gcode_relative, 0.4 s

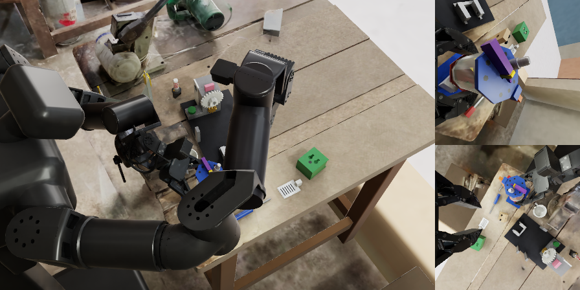R 517 -140 281, 5 1 -100, 84 54 5, 47. L 387 -122 67, 55 -55 -63, -73 -69 -3, 72. Camera 103 -640 1211, 27 47 -84, 87 -49 0

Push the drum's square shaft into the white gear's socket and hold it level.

T1 G91 G1 X-1.9 Y2.0 Z-2.9 A0.1 B-0.2 C-0.1 S47.6
T2 G91 G1 X27.8 Y38.2 Z-1.1 A12.9 B4.0 C-9.2 S30.9
